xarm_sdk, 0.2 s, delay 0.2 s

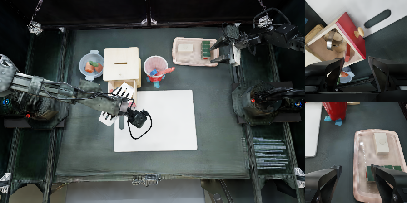R 197 -275 105, 6 71 -70, 100 -8 0, 50. L -12 132 136, 27 19 -94, -82 56 -12, 46. Camera -185 -16 793, 25 1 -97, -2 -100 -1
right.set_servo_cartesian([197.4, -275.2, 105.4, 179.9, -45.4, 85.5])
right.set_gripper_position(663)
left.set_servo_cartesian([-12.1, 132.2, 136.4, -172.9, 18.1, -122.4])
left.set_gripper_position(607)

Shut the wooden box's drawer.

right.set_servo_cartesian([197.1, -275.3, 102.6, 181.2, -45.3, 84.4])
right.set_gripper_position(667)
left.set_servo_cartesian([-46.1, 124.3, 114.1, -177.5, 23.1, -166.9])
left.set_gripper_position(611)
